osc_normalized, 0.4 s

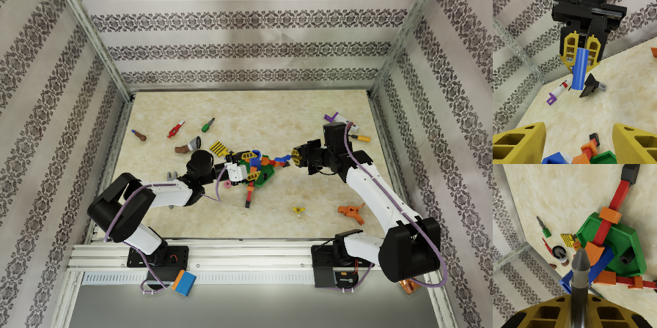R 292 -156 186, 47 58 -66, -75 -14 -65, 9. L 254 -18 194, 28 -96 -9, -82 -19 -53, 48. Camera -173 -11 966, 49 2 -87, 0 -100 -2

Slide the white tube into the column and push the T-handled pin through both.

[0.003, 0.002, 0.002, 0.000, 0.000, 0.000, 1.00, 0.006, -0.140, 0.143, 0.004, -0.158, -0.080, -0.02]
